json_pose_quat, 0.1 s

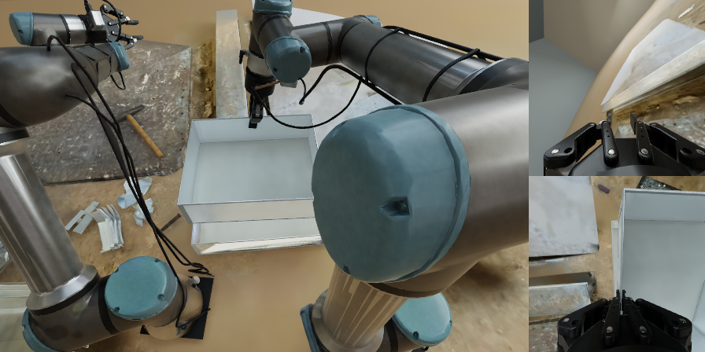R 450 88 226, -6 19 -98, -99 -12 4, 4. L 769 503 324, 74 -55 -38, -58 -25 -78, 41. Camera -111 -8 766, 58 7 -81, 8 -100 -3
{"right": {"position": [0.450, 0.088, 0.226], "rotation": [0.052, -0.742, 0.663, 0.089], "gripper": 0.004}, "left": {"position": [0.769, 0.503, 0.324], "rotation": [0.101, -0.570, 0.606, -0.546], "gripper": 0.041}}

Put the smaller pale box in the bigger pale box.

{"right": {"position": [0.441, 0.087, 0.223], "rotation": [0.052, -0.751, 0.652, 0.092], "gripper": 0.000}, "left": {"position": [0.768, 0.502, 0.324], "rotation": [0.100, -0.569, 0.606, -0.546], "gripper": 0.042}}
